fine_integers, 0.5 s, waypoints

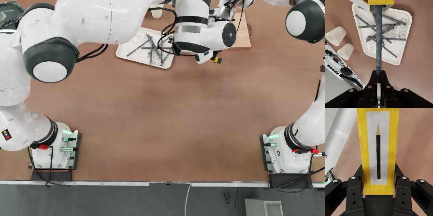R 384 -187 112, -82 29 -49, 57 44 -70, 45. L 380 -1 239, 49 47 -74, -87 28 -41, 7. Camera -222 21 1028, 35 2 -94, 2 -100 -1
38449,-18696,11231,-12364,-16974,3571,4517,38012,-85,23871,-15493,18324,552,693

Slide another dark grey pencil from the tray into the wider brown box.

38449,-18705,11242,-12370,-16983,3571,542,38080,-5900,20095,-15760,18017,496,220
